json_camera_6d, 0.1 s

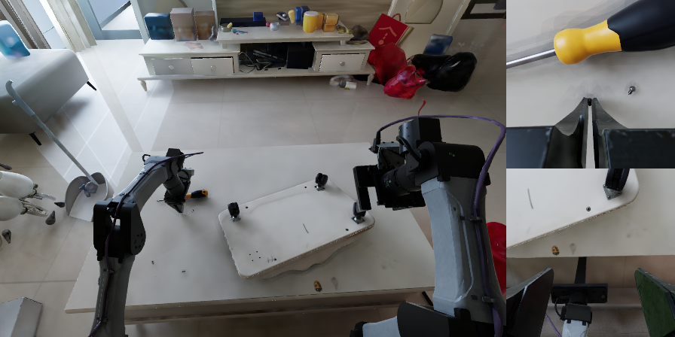R 310 94 594, 0 29 96, 100 -5 1, 87. L -282 157 924, 4 56 82, 99 10 -12, 5. Camera 800, -1 -68 -73
{"right": {"position": [0.310, 0.094, 0.594], "rotation": [-0.047, -0.957, 0.285, 0.999, -0.046, 0.011], "gripper": 0.087}, "left": {"position": [-0.282, 0.157, 0.924], "rotation": [0.145, -0.820, 0.553, 0.988, 0.095, -0.118], "gripper": 0.005}}

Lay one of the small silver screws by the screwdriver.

{"right": {"position": [0.310, 0.094, 0.594], "rotation": [-0.046, -0.957, 0.285, 0.999, -0.045, 0.011], "gripper": 0.087}, "left": {"position": [-0.282, 0.156, 0.926], "rotation": [0.119, -0.826, 0.551, 0.992, 0.081, -0.093], "gripper": 0.000}}
